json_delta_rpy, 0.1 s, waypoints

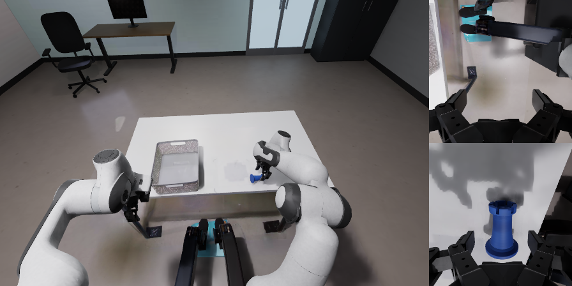R 660 -316 65, -4 25 -97, -98 -18 0, 70. L 327 259 321, 1 1 -100, -100 -3 -1, 85. Camera -55 -58 1075, 70 1 -71, -2 -100 -3

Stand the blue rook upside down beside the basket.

{"right": {"position": {"x": -2.1, "y": 1.6, "z": 2.8}, "rotation": {"roll": -5.4, "pitch": -0.9, "yaw": -0.4}, "grip": 0.82}}
